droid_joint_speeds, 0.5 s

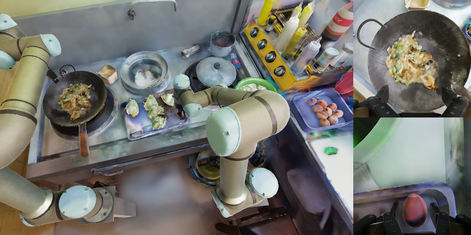R joints 107 -69 116 -138 -90 -76, 453 -85 28, 0 0 -100, -100 -7 0, 53. L joints 94 -76 82 -96 -90 -135, 577 549 291, 0 -1 -100, -64 -77 0, 87. Camera -105 -26 1051, 47 -3 -88, -9 -100 -2

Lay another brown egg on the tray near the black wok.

[-0.03, -0.34, -0.16, 0.51, -0.02, 0.05, 0.26, 0.00, 0.00, 0.00, 0.00, 0.00, 0.00, 0.00]
